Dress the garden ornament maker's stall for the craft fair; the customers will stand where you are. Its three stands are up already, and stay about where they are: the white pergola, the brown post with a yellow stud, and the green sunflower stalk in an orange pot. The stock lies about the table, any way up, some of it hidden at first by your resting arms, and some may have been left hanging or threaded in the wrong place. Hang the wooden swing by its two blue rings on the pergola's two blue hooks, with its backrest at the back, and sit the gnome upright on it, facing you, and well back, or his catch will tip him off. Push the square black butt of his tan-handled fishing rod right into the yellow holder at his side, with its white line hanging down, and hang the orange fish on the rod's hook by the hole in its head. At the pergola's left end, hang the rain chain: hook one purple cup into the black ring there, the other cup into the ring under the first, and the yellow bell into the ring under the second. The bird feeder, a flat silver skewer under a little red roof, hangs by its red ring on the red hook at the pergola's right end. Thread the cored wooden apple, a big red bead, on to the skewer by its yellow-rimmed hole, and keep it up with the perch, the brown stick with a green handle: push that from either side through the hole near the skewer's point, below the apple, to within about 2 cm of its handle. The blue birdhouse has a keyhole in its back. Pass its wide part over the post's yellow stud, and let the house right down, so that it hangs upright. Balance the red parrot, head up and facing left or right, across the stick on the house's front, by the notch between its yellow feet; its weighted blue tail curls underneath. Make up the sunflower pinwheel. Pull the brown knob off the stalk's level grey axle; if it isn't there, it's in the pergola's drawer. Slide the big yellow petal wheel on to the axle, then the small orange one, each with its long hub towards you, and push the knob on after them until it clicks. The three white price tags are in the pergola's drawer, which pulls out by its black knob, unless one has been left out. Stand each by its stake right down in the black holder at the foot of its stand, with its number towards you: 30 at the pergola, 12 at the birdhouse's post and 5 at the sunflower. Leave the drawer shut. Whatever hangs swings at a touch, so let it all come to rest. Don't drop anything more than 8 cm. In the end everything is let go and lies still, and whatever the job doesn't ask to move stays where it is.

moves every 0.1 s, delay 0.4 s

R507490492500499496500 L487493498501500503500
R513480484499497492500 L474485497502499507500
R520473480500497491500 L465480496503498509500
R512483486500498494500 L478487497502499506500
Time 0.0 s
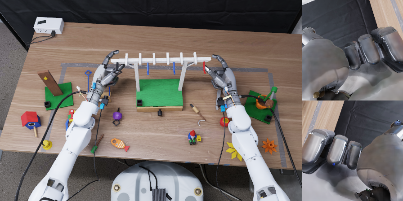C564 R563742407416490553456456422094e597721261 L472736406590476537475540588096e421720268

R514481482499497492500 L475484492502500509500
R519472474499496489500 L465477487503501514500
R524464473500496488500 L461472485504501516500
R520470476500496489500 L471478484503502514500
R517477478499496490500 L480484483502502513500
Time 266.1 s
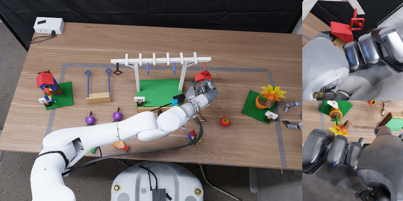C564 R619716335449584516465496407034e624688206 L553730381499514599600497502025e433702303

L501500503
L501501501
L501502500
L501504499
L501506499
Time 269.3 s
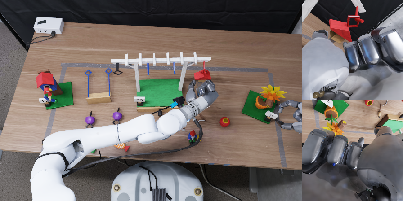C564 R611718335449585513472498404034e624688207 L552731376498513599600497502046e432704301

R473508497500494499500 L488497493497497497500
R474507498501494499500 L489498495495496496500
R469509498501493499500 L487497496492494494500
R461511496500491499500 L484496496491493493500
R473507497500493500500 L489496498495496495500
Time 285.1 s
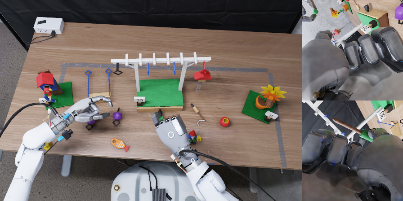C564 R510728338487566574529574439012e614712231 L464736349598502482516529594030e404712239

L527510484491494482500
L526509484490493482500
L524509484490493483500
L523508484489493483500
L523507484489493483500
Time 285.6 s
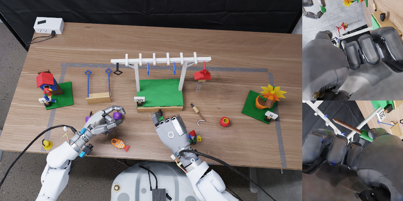C564 R510728338487566574529574439012e614712231 L476740343595470496516538591030e416719229

L522506483489493483500
L521506483489493483500
L520505484489493484500
L519503486489493484500
L519497492493496489500
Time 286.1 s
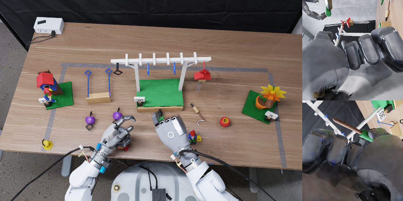C564 R510728338487566574529574439012e614712231 L485743337584447514516548586030e427722218

L517493498497499495500
L513490502
L511492502499500499500
L510493500
L508495500499500499500
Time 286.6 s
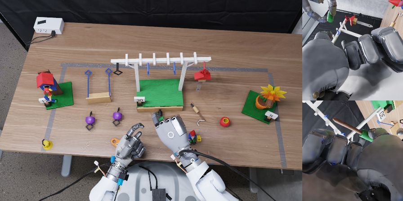C564 R510728338487566574529574439012e614712231 L494743333568433531520557579030e438721208

L507496500
L508496500499500499500
L508495500
L506497499
L504499499
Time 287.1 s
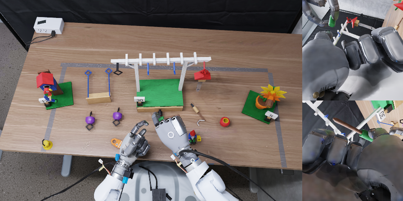C564 R510728338487566574529573439012e614712231 L497740334567433532520558579030e439721208

L502500499
L502500499
hold
L501501499
hold
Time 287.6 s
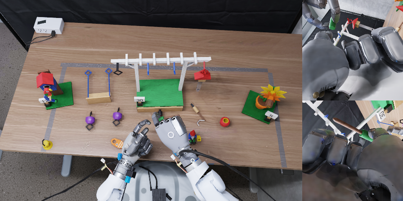C564 R510728338487566574529573439012e614712231 L499738334566433532521558579030e441721208

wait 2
L506495502502499499500
L511490504505498498500
L514487507506498498500
L514487508506498498500
L511488507504499498500
L509490506
L508490505
L508488505
L508488505
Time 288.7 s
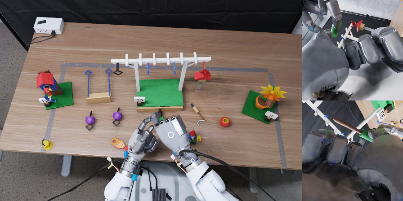C564 R510728338487566574529573439012e614712231 L505733336564428529520552583030e446723210

L508489506
L505492504
L502495502
L500498501
hold
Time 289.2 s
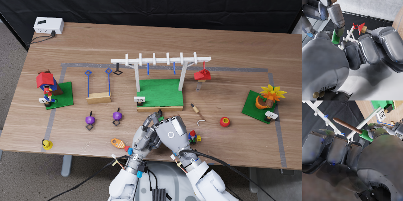C564 R510728338487566574529573439012e614712231 L509730337564428529520552583030e447723210

hold
L500499501500500500469
L500499501500500500469
L499500500500500500489
L499500500500499500489
L499500500500499500489
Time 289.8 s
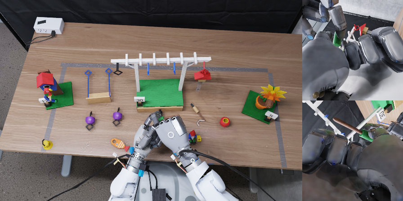C564 R510728338487567574529573439012e614712231 L510728338563428529520551583022e448723211

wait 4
R500500499500500500522
R500500499500500500522
R500500500500500500516
hold
hold
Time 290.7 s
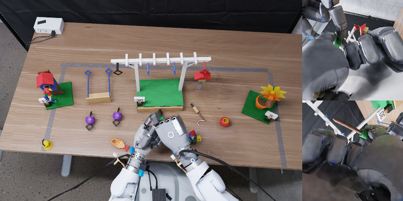C564 R510728338487566574529574439014e614712231 L510728338563428529520551584013e448723211

hold
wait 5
R503490489500500500528 L498500503502501505490
R505480478500500500528 L494499506504501510490
R505475471500500500514 L490497509505501512490
R503484478 L492495507504501508490
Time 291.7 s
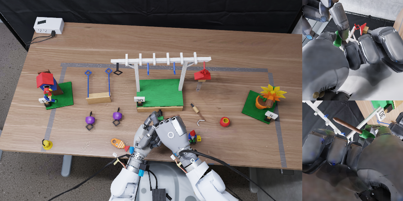C564 R510728338487566574529574439029e614711230 L510728338563428529520551584013e447723211

R511493485495502503500 L492495508505501511490
R522498489492504506500 L491495510506502516490
R525503495489506509500 L487494513507501519490
R523509500487507510500 L487493513508501519490
R524513505486508511500 L489493512508502519490
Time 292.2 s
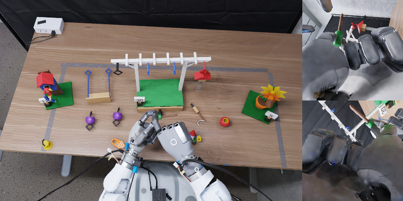C564 R513719329487567573527573437056e619705226 L507728340575438523514549586013e441724214

R526514508486508511500 L489493511508501519490
R528514509486508511500 L489493510508501519490
R529513510487508511500 L490493510508501519490
R529513510488508510500e509479495 L490493510509501519490
R529512511488508510500e505484487 L491492509509501518490
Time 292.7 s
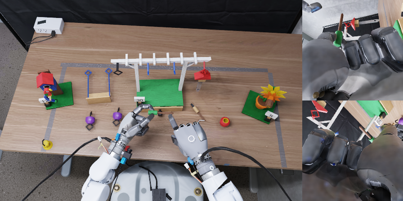C564 R526725329481580557504559419056e624696225 L502727346592463515501540592013e431723219

R532514511489507509500 L492494507507500516490
R534514513492506506500 L494494506506500513490
R535516513493506505500e498495475 L495495505506500512490
R524510508496504503500e495503479 L497496504504500508490
R525512507495504503500 L497495503504500507490
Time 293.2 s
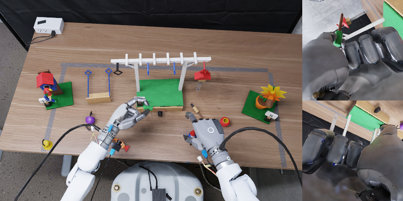C564 R538733333471586542485539409056e628688225 L499726349599489510493527596013e422721223

R527516508493504505500 L498496503505500510490
R535519512493506505500 L496495504506500511490
R525512509496504503500 L497495503505501507490
R524512508495503503500 L498496504505501508490
R527516509493504505500 L498497504505500510490
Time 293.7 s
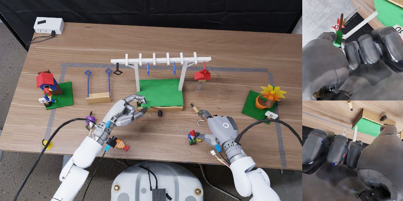C564 R552740337465588533474525407056e628686216 L496726351599508510489517598013e416719225

R535519512493505505500 L497495504506500511490
R524512509496503503500 L498495502505500508490
R524511509498503502500 L498496503505500508490
R526514510498502502500 L498497503505500510490
R534519512497502502500 L498496503506501511490
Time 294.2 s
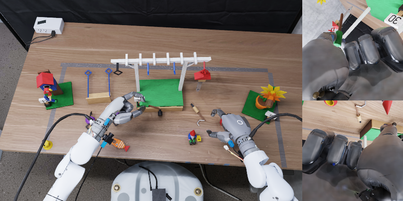C564 R565748341459588526467513407056e626687214 L495726352597523511487506599013e413717227

R524512509 L499495502505501507490
R524513509498502501500 L499496503505500507490
R525515510498502502500 L499497503506500510490
R533520511497502502500 L499496502507501511490
R522513508 L499496502505501507490
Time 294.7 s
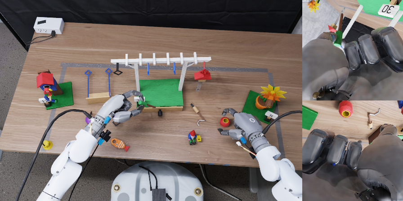C564 R577754345457587524464508407056e626688214 L494726353593535513488497599013e409715228

R516519509498501500500 L499497502505500508490
R511527511498501501500 L499498503507500511490
R512530511 L500497502507501511490
R506516507 L499498503508501513490
R502505503 L499498503510501516490
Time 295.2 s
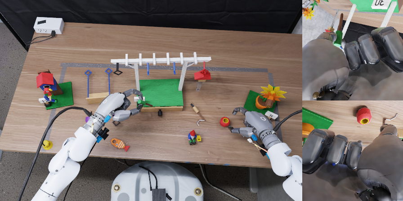C564 R588761349455587523461504408056e627689218 L493726354587547516489487599013e406713230

L500499503511501517490
L501500503510501516490
L501501503510501516490e488490509
L500501503511502516490e488489509
L500502503511502517490
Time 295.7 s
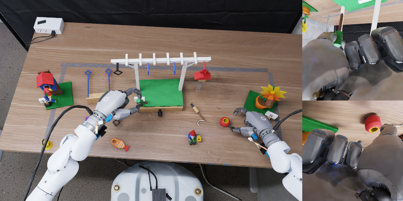C564 R592769352455586522460502408056e626692223 L491727356573564524494470595013e403710232

L499504503510501517490
L500504504510502516490
L500505504511502516490
L498505506511501516490
L498507505510501516490
